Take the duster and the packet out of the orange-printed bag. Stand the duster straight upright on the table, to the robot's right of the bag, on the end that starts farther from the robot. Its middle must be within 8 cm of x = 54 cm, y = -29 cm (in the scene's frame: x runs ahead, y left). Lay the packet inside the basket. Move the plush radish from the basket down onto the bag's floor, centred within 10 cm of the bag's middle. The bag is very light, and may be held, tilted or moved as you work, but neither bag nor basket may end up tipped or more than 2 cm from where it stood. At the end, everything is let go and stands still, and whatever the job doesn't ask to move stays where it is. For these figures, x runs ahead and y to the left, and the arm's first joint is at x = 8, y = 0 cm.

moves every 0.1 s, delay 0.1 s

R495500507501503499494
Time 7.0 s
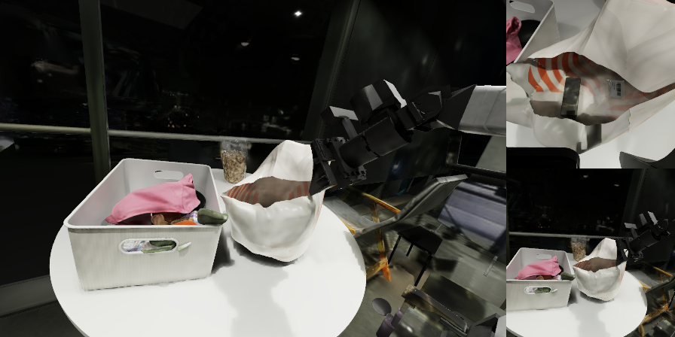C517 R549542360461571559582498557074

R490500514501507498494
R478503525501511497484
R468511532499514496491
R463523532495517496481
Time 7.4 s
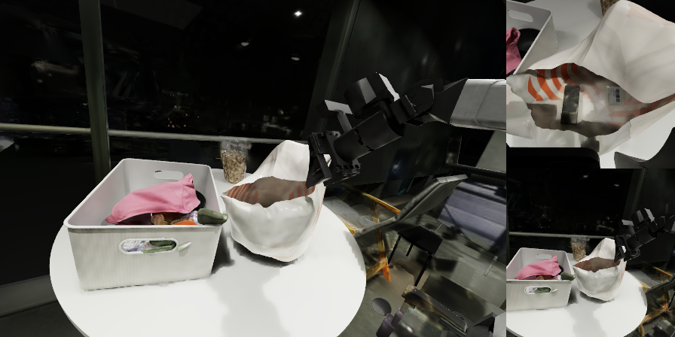C517 R545540364463569562584497554055

R463529529492519497494
R467532523490520498482
R471534517487520498500
R474530508484519499488
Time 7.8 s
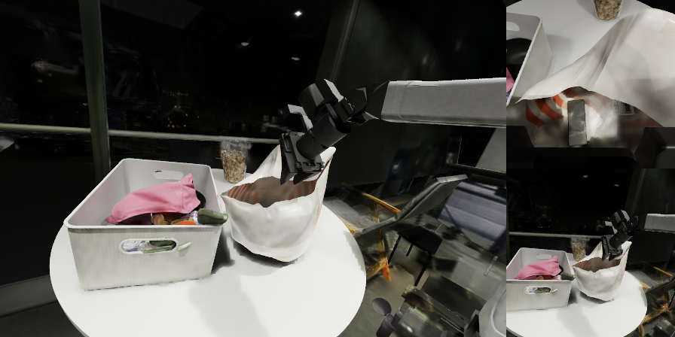C517 R530545374471573562591500542032

R474527501482517498500
R485531504489514496495
R496537510496510494500
R508544511499509491500
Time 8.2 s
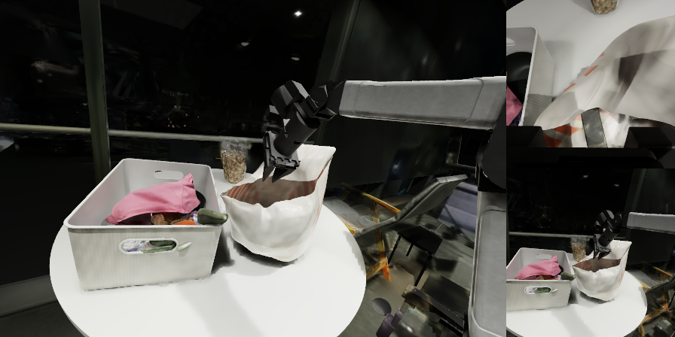C517 R519548379475576560595508529026

R511548516501508490500
R511551518503507490500
R512551519504507490500
R515549517505506489500
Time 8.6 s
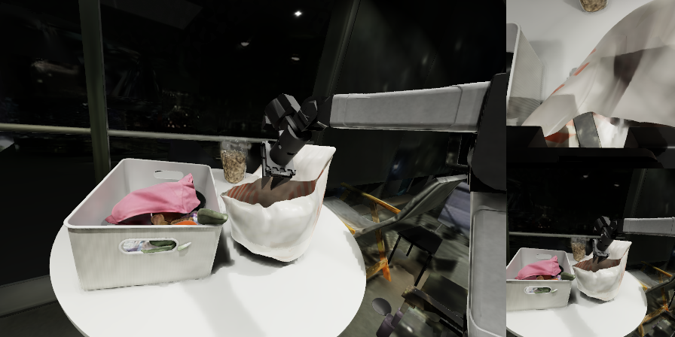C517 R520555382481575563597503524026

R517546516506506489500
R522547509503505487500
R526549502500504486500
R527550494495503484500
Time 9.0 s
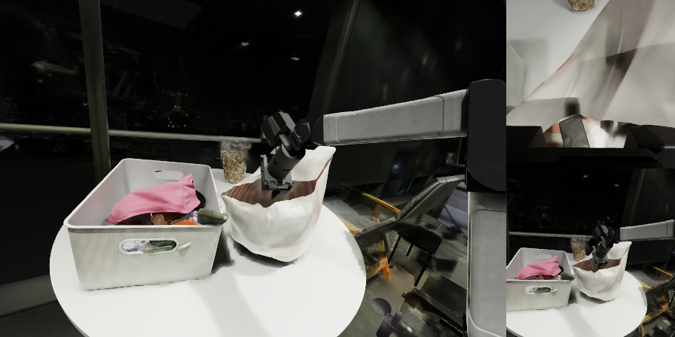C517 R523564385488572568598497520026

R528551487491502483500
R523549483486498482507
R521551478481493481507
R518551476477487480517
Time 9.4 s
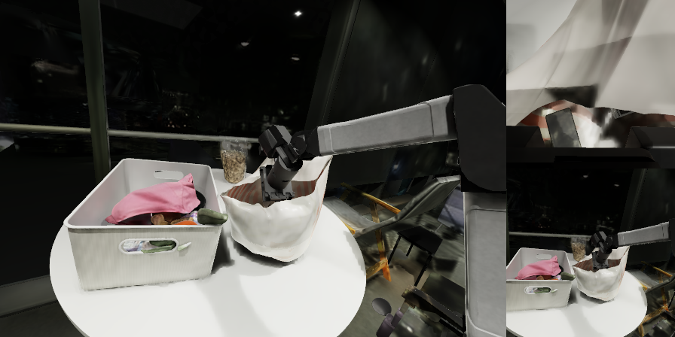C517 R526572383495575566598490520031

R513547476475482482512
R506539481477480487519
R502536484479479491511
R496537488482481496518
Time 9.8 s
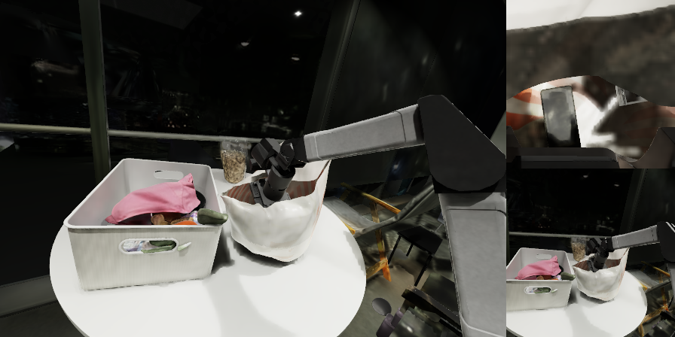C517 R527581380496585553592483535055

R491539490484483500509
R485534494489488506506
R478527500495493512500
R479518504499498513500
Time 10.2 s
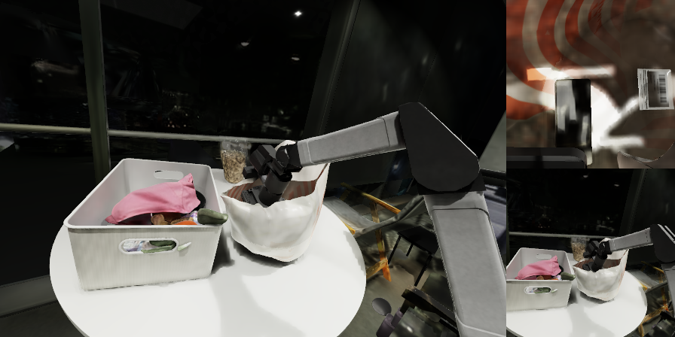C517 R524587379487589543587489548068

R485517502499500511500
R494518497497501506500
R500518495496501503500
R503517494496501501500
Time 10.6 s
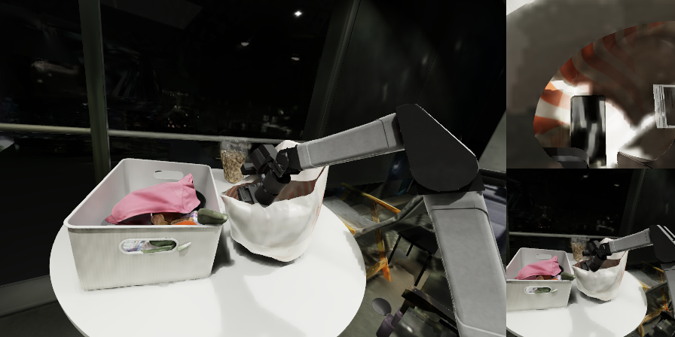C517 R518587381477586546587498549068

R505517493495501499500
R507517493495501499500
R507517492495501498500
R507516493495500498500
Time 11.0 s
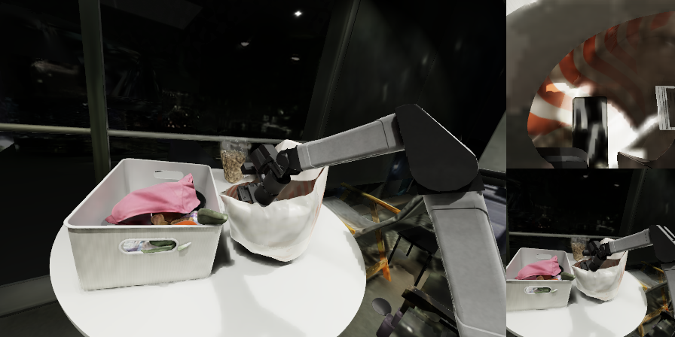C517 R517587382475586546587499549068

R505512494496500498500
R502509496
R502509496
R502508497
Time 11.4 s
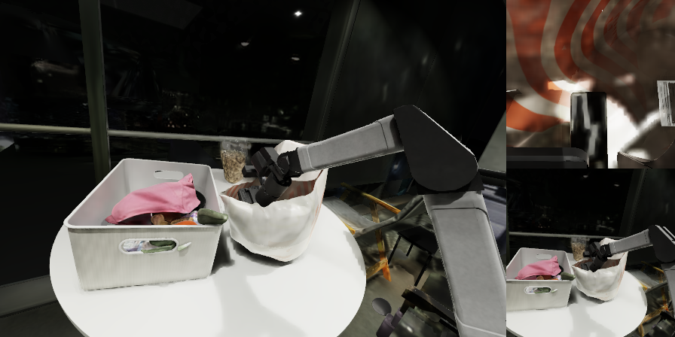C517 R518589381476586544588500548068

R502506497
R502503498
R502500498
R501500499
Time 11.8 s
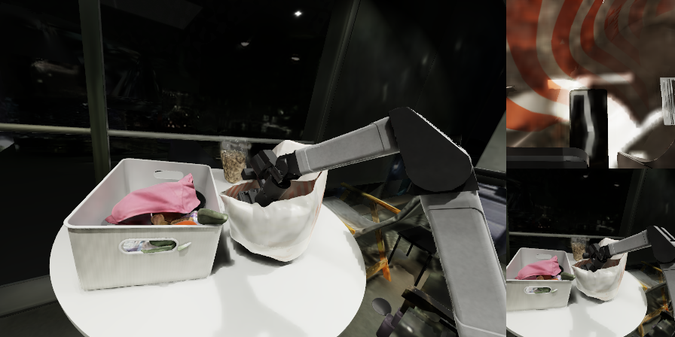C517 R518591380476587543588500548068

hold
hold
hold
hold
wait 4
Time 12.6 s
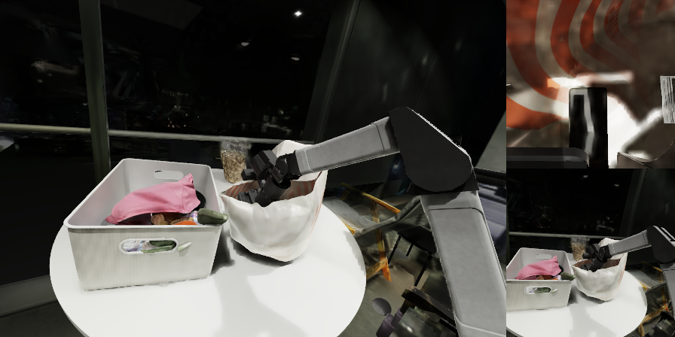C517 R519591380477588542588500548068

hold
R500507499498501499500
R501515497495502498500
R501519496494503497500
R499518498495503497500
R496506501498502500500
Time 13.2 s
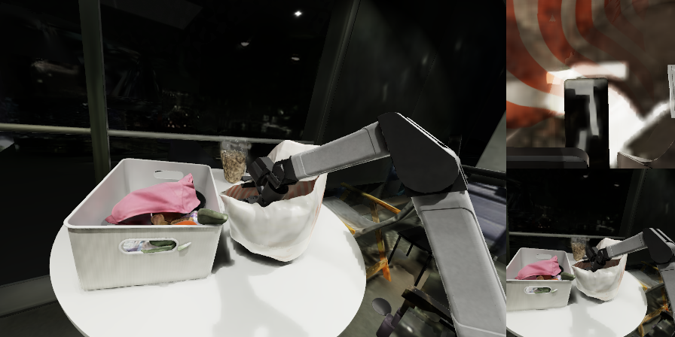C517 R520597378481591537588499547068

R494496505
R493492506502501502460
R493492506502501502460
R493492506502501502460
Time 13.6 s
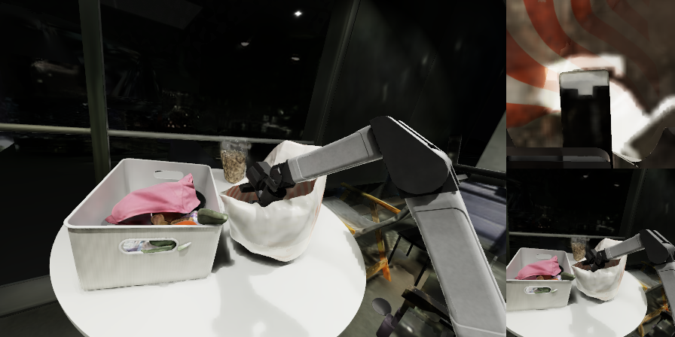C517 R521599377483592535589499546052

R494493506502501502460
R495495505502500502460
R497497503501500501460
R498499502
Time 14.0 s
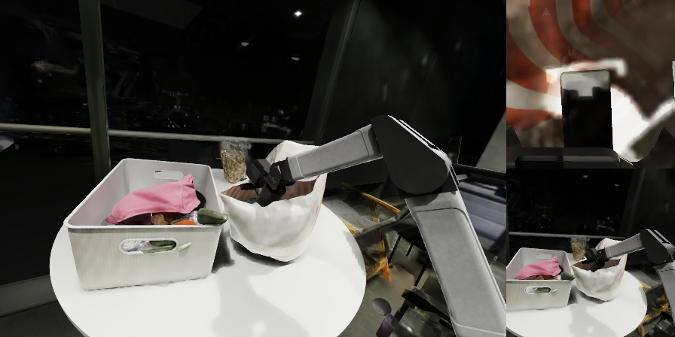C517 R520598378482591536589499546049

R498499502
hold
hold
hold
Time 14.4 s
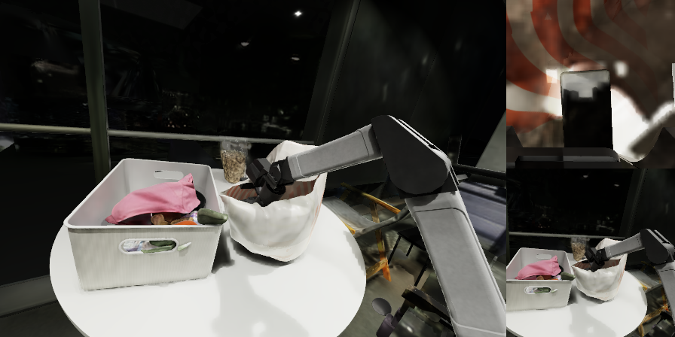C517 R519598379482591537589500546049

R501491500
R503481500502500500490
R514477497502499494490
R526474495503498488490
R531465498507503486490
R532457504512507487490
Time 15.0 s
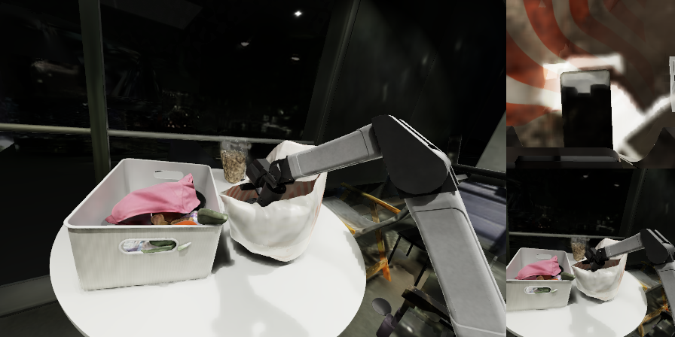C517 R522598377487593534589496546049

R526449510518513492490
R520447513522517496490
R514449513524518500490
R511454511524517503490
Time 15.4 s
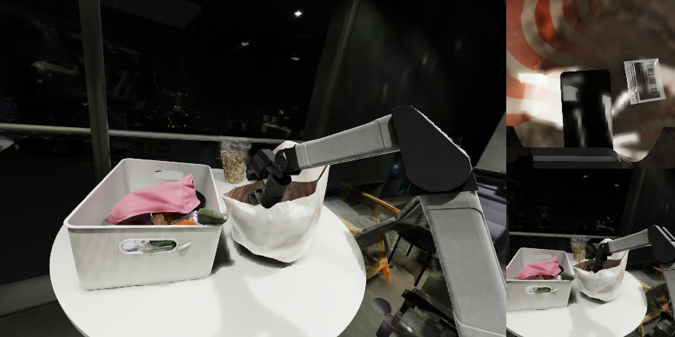C517 R528588380498588547592484535049

R505458512522514506490
R498457516520512509490
R493456516515514512490
R491456514511516515490
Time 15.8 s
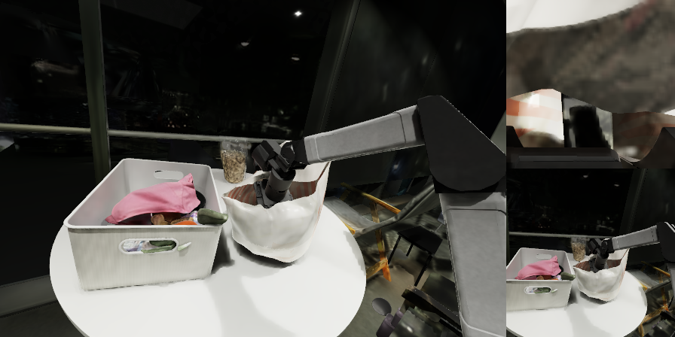C517 R529580382502581559596483521049

R489455509504522519490
R490457503498527522490
R490464493489530526490
R491477484480532529490
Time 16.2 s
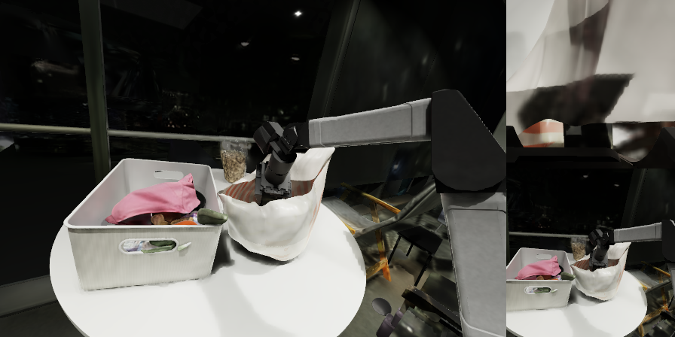C517 R523568386498578563600502501048

R492487477472535531490
R490493473468538533490
R490494470468539531490
R491492469469538529490
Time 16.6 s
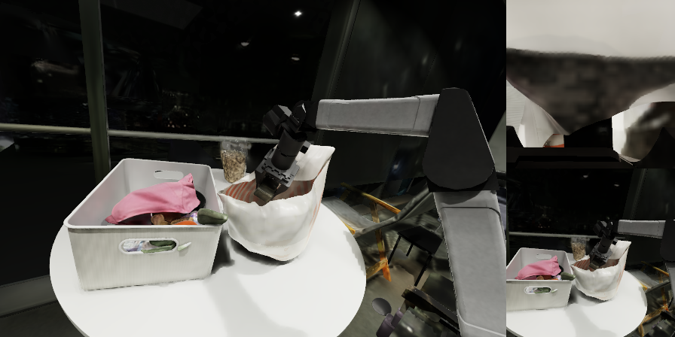C517 R520560385490587549589530465048

R493488473473537526490
R496484477476537524490
R501476481482536522490
R505469482486535520490
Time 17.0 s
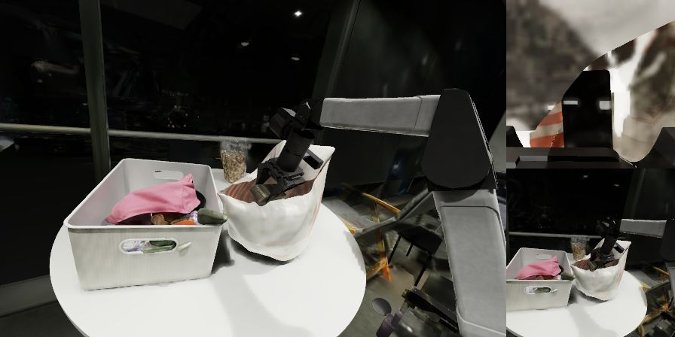C517 R518559379483594531561534429048

R510457481494530518490
R512447482501526517490
R516443486511517513490
R517443491520509509490
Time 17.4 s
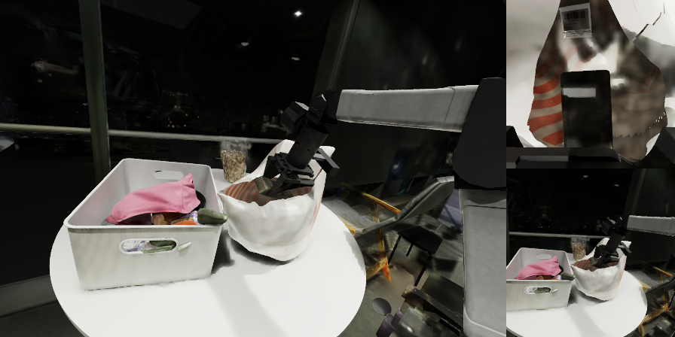C517 R520551375478593530533536412048

R516453496523502504490
R514461500524499500490
R508474502518498499490
R506484503513498498490
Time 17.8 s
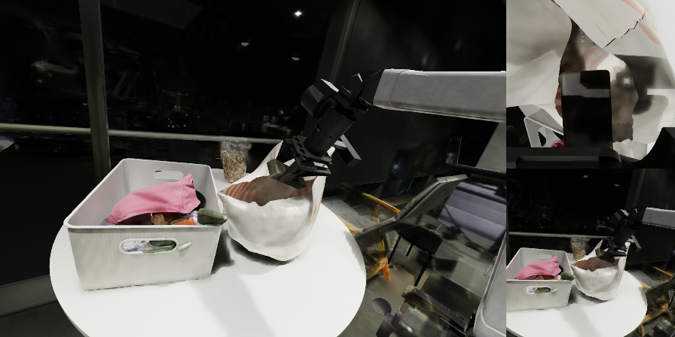C517 R524538373474586544526550418048

R504490503509499499490
R504492501508499499490
R504492501507499499490
R504492500507499499490
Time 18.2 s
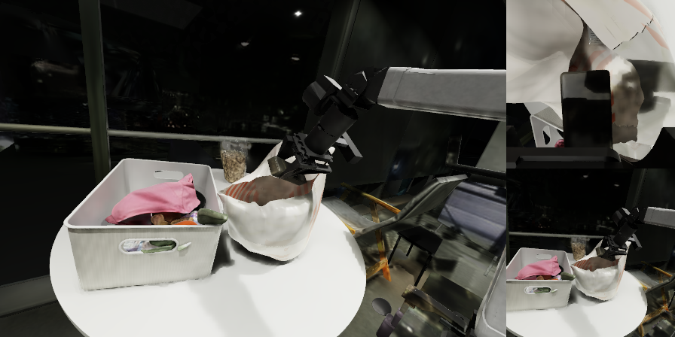C517 R525537373475584547527553420048

R503490500506500500490
R502490499505500501490
R501493500
hold
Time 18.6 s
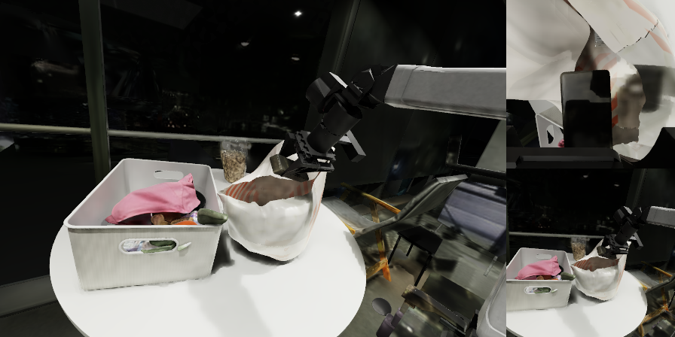C517 R526534373474582552528558423048

R500504501
R500505500
R500505500
R500503500
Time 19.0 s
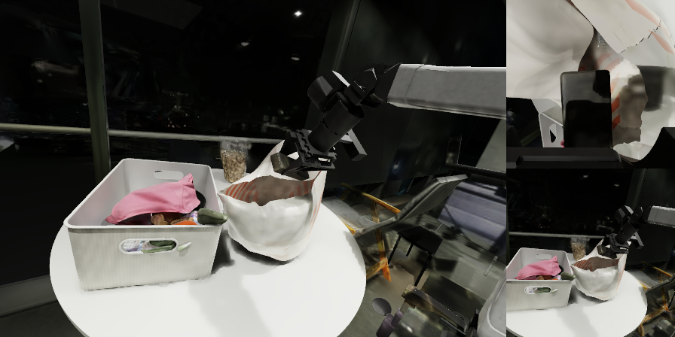C517 R526534373474581553528559424048

R500503500
R500503500
R500503500
R500503500
R500503500
R496494490495494504490
R492485480492488508490
R499469464482485516490
R509454452473485523490
R531454449463493526490
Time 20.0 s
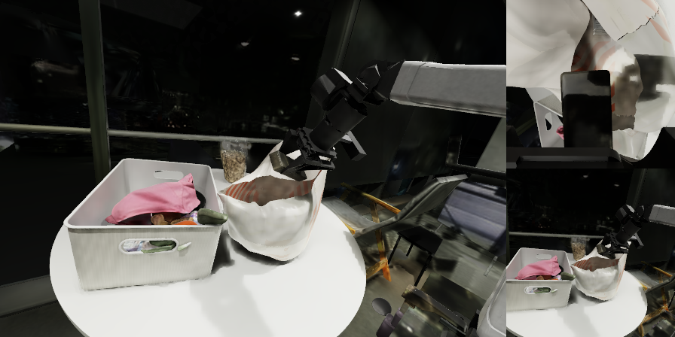C517 R525531370465583544529554421048

R547464445454499526490
R555486454459498523490
R555499465467496521490
R549512480480492520490
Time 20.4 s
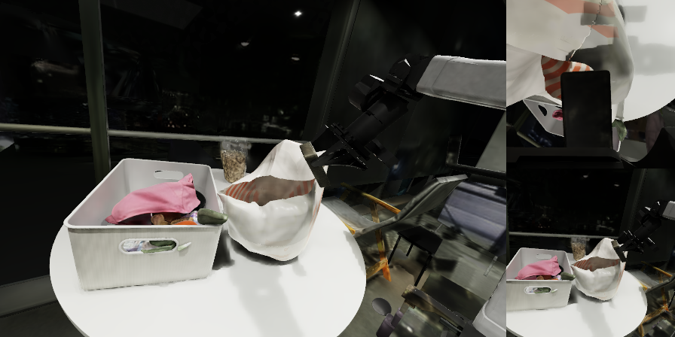C517 R542525364448584517516529406048

R545522491489490519490
R541529503494490519490
R538535513496491518490
R537539521495494518490
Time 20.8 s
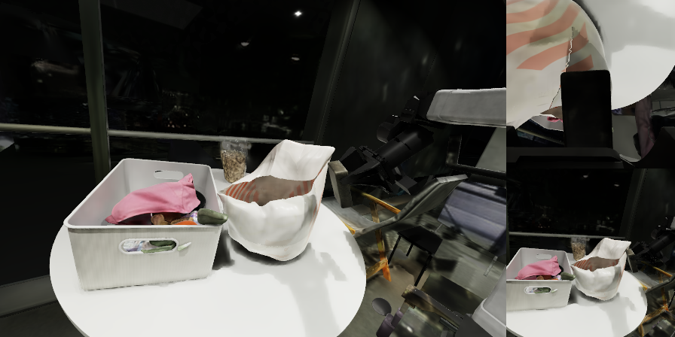C517 R560534365436577504515518403048

R536538525495496519490
R533536532495501520490
R531534537495505521490
R530530547495510522490
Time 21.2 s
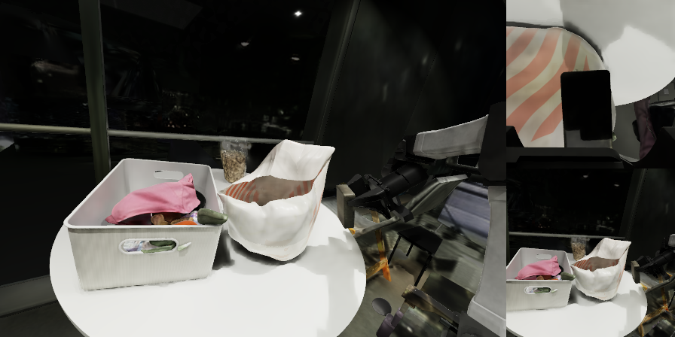C517 R573551374425566498512510401048

R530526557497514523490
R532525563498518524490
R533525565498521524490
R533522562498521523490
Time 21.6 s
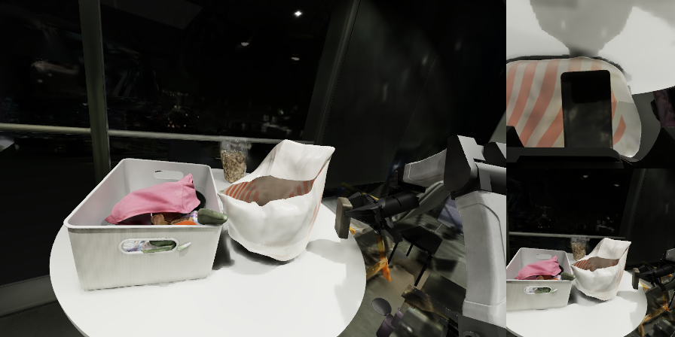C517 R583566389414551503498502400048

R532519559498520522490
R529512550499517519490
R526507542499515517490
R518506529500511512490
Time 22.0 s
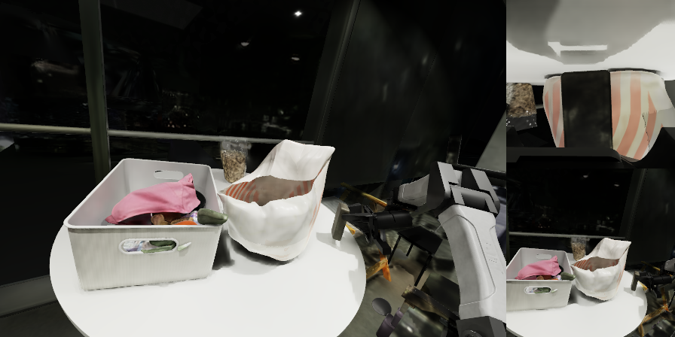C517 R592576405408536517481497402048

R511508520501507508490
R506509513500505506490
R505511511500504505490
R504507509500503504490
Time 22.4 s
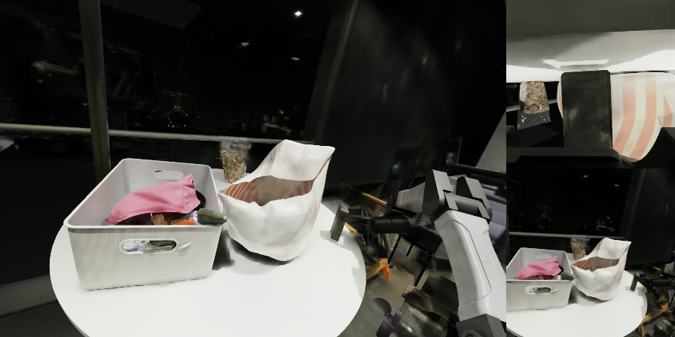C517 R594579409408532522476495403048

R504503508500503504490
R504501507501502504490
R504501507501502504490
R503501507501502503490
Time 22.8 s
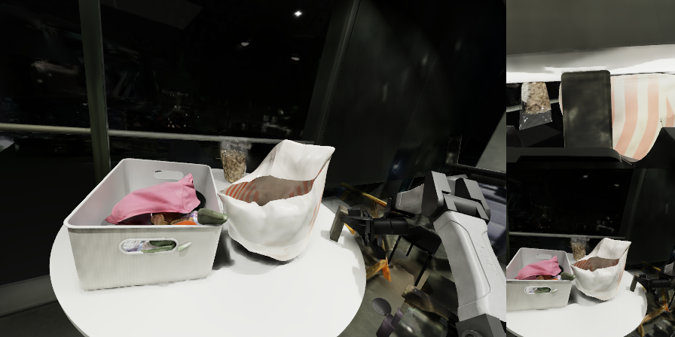C517 R594580410408531522475495403048

R503502505500502503490
R502502503499502502490
R502502503
R502502502
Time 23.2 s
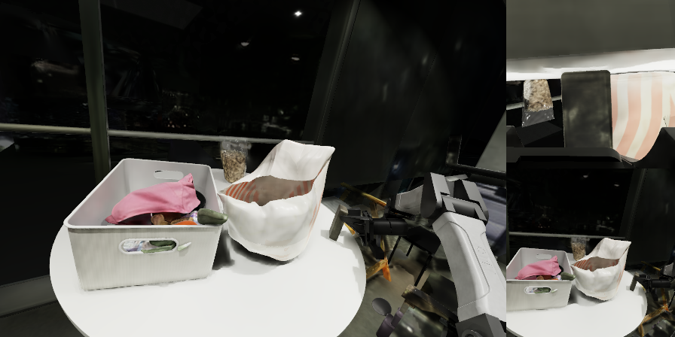C517 R594580411407529524474494404048

R502502501
R502502501
R501502500
hold
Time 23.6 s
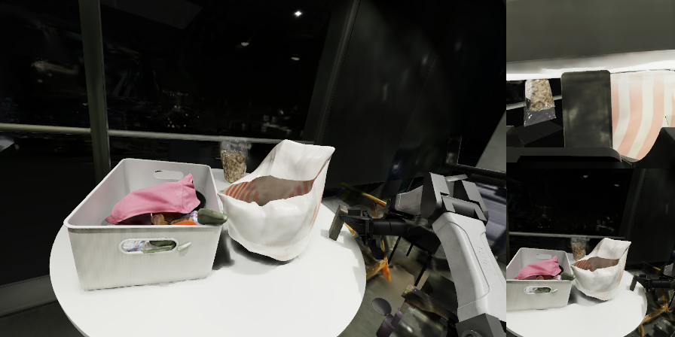C517 R595580411407528524473494404048

hold
R499503501499500497490
R497504502499500494490
R495502501498500492490
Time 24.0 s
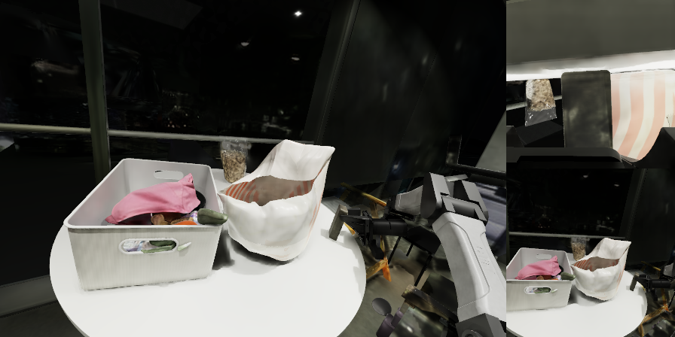C517 R595580411407528525472493404048

R492501499499499490490
R493501498500498489490
R495501498500498490490
R495501498500497490490
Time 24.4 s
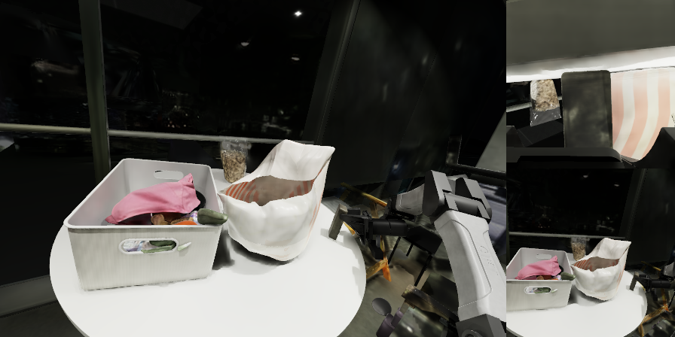C517 R595580412408528527470491405048

R495501497501497490490
R495501496501497490490
R495501496501497490490
R495501497501497491490
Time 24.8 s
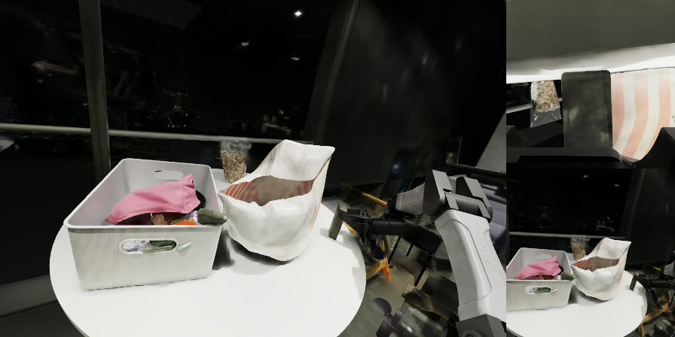C517 R594580412408530526470492405048

R497501497500498494490
R499500498499499497490
R501500498
hold
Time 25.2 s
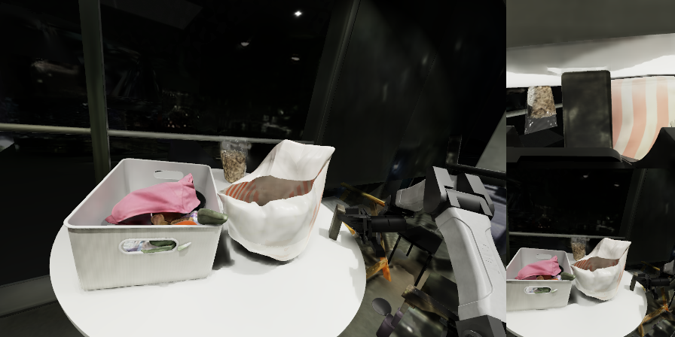C517 R593580412410535525472495404048

hold
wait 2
R499499499499500500528
R499499499499500500528
R499499499499500500527
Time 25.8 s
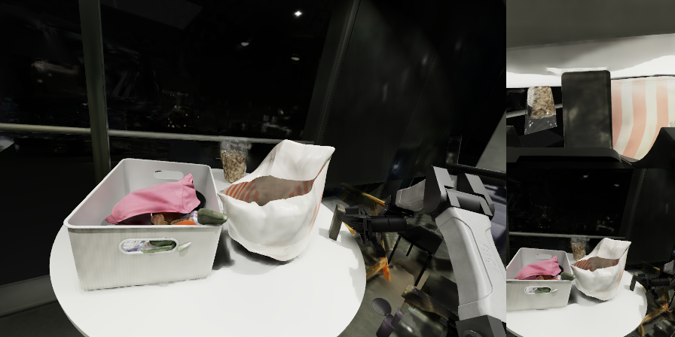C517 R593581412410537524472495404058

R500495500500501503507
R500492501501501504500
R499492501501501504500
R499492502501501504500
R501495502499502497500
R503498503496503489500
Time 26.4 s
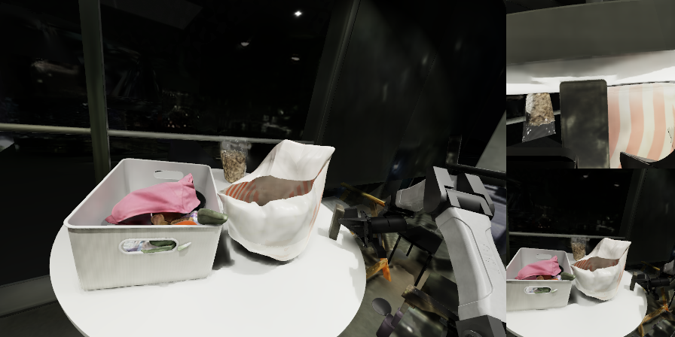C517 R593583411411539523472493404075

R506498503493505477500
R509500504492505465500
R511500504490506458500
R511502504489506454500
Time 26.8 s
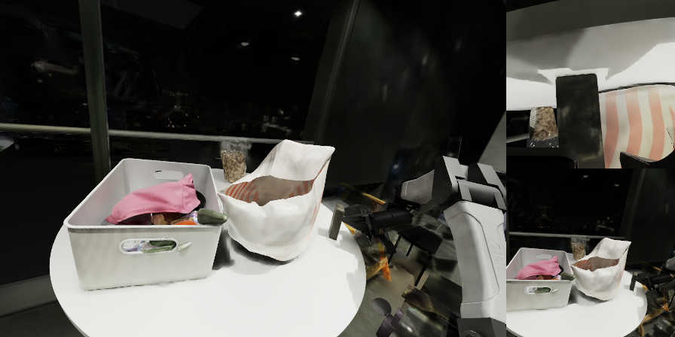C517 R595580410420556522468491406075

R510507503488507455500
R511511502487507457500
R512513502488507462500
R513510502490507467500
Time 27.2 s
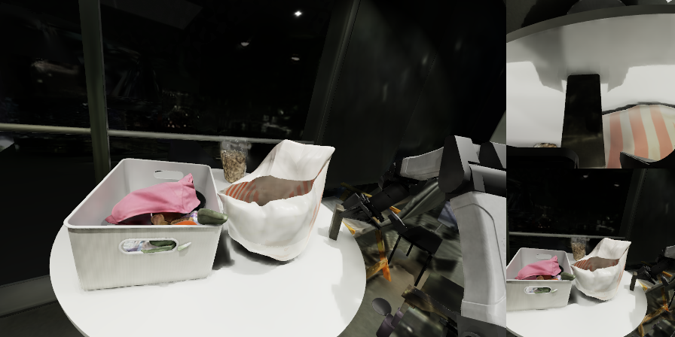C517 R594578410450585518463498407075

R512503503494506475500
R510496503496504480500
R509493504499503487500
R508493504500503491500
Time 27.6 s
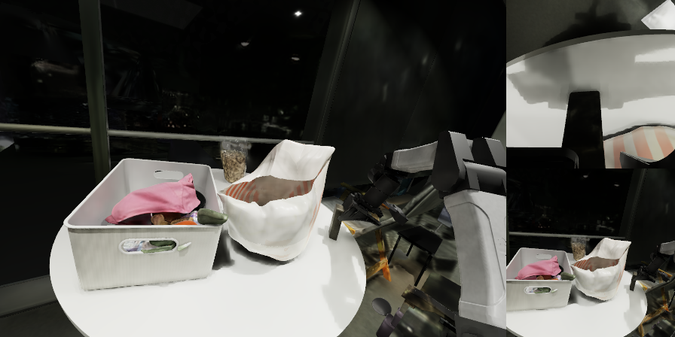C517 R595580410470595513461500408075

R506495503500502494500
R505495502500502495500
R504494503500501496500
R503494503501501497500
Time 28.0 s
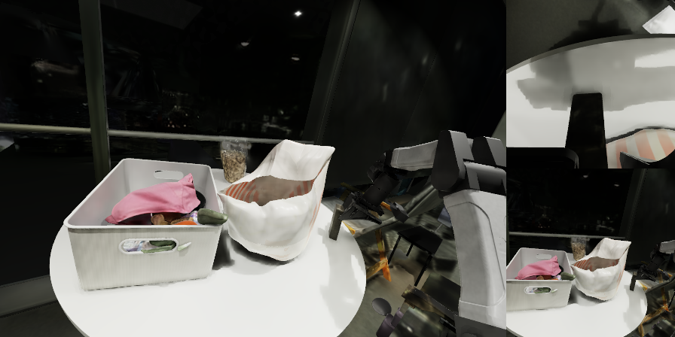C517 R596580410473596512459500409075

R502494503
R501497502
R500498502
R500498502
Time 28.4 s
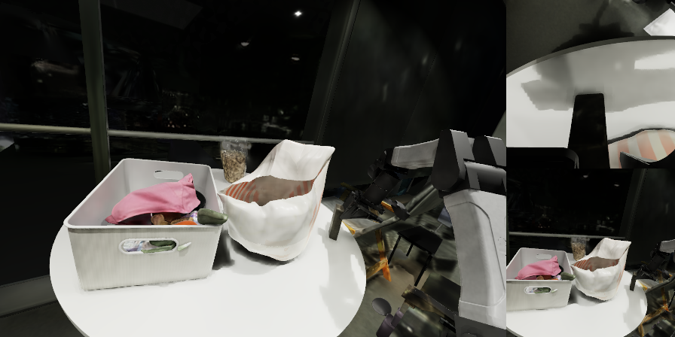C517 R597579410476596513459502409075

R500498501
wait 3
R496499500500499500500
R493499500499497500500
R491498501499497500500
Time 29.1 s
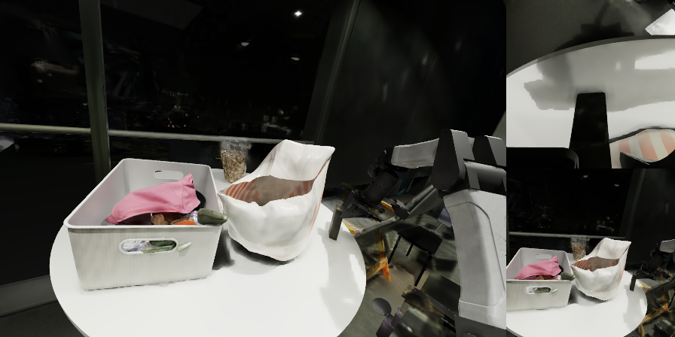C517 R597579411476596513459502409075

R491499501500497500500
R494504499499498500460
R497507498498498500460
R500507498498499500460
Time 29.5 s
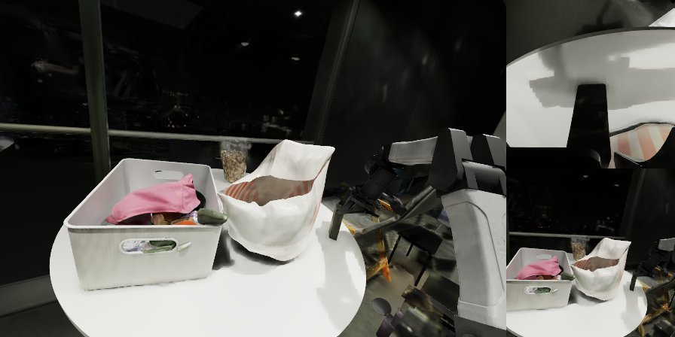C517 R594576412476596514461504408053

R500507498498499500460
R500507498498499500460
R500507498498499500460
R500507498498499500460
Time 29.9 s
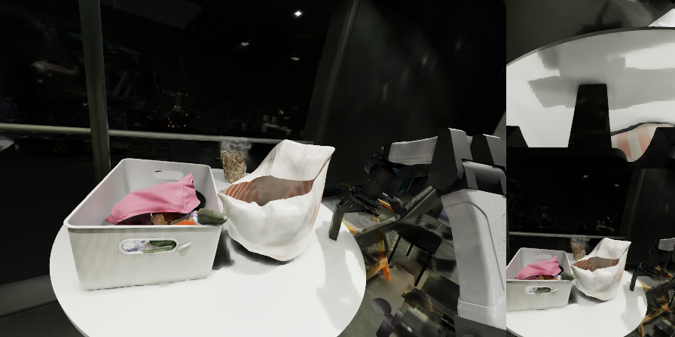C517 R594576412476596514461504408044

R500507498
R500507498
R500506499
R500506499
R500506499
R500506500
R500506501
R500506501
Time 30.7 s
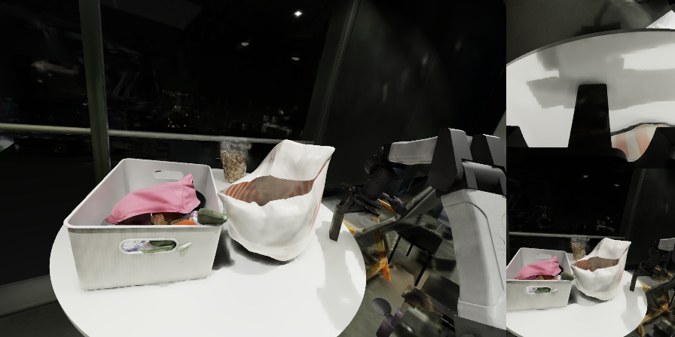C517 R594576411476596513462503408044

R500505500
R500505500
R500505500
R500505500
R500505500
R500505500
R500505500
R500505500
R500504500
R500504500
R500504500
R501494497
R501484494499499500490
R495473480502493496490
R488461466505487493490
R479446447507482490490
